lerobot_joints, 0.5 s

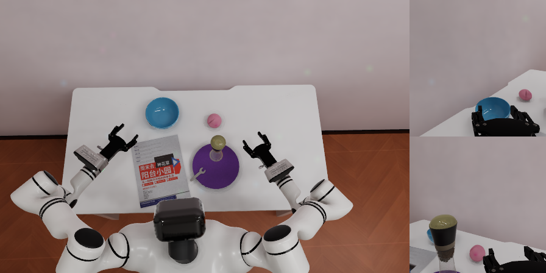R joints 31 84 -29 63 -77 -80 -9, 401 -248 169, 86 46 -24, 48 -88 5, 62. L joints -43 -79 35 -66 80 79 5, 425 234 202, 79 -55 -26, -60 -79 -14, 62. Camera 10 -42 1392, 32 -1 -95, -2 -100 1
{"right_j1.pos": 30.6, "right_j2.pos": 83.8, "right_j3.pos": -28.9, "right_j4.pos": 63.2, "right_j5.pos": -77.0, "right_j6.pos": -80.4, "right_j7.pos": -8.6, "right_grip.pos": 100, "left_j1.pos": -42.7, "left_j2.pos": -79.3, "left_j3.pos": 35.1, "left_j4.pos": -65.7, "left_j5.pos": 79.5, "left_j6.pos": 78.6, "left_j7.pos": 4.5, "left_grip.pos": 100}

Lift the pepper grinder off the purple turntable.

{"right_j1.pos": 40.3, "right_j2.pos": 75.2, "right_j3.pos": -39.4, "right_j4.pos": 72.3, "right_j5.pos": -89.3, "right_j6.pos": -76.3, "right_j7.pos": -5.1, "right_grip.pos": 100, "left_j1.pos": -60.3, "left_j2.pos": -66.0, "left_j3.pos": 46.0, "left_j4.pos": -75.8, "left_j5.pos": 94.5, "left_j6.pos": 74.8, "left_j7.pos": 1.2, "left_grip.pos": 100}
